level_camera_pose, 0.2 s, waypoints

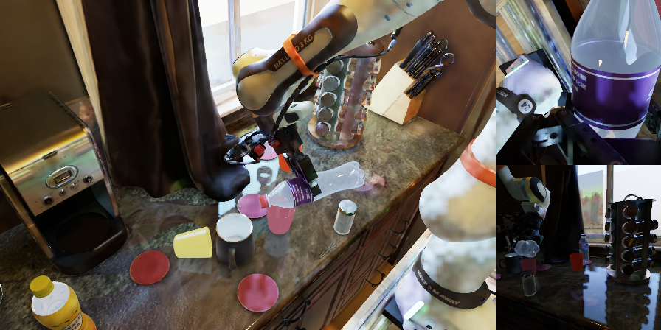R 153 587 576, 47 77 -43, -14 54 83, 65. Camera 749, 0 66 75, 100 0 0
R538647394547577457486554583065

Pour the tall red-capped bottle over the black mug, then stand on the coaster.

R524645385548570447495562578026
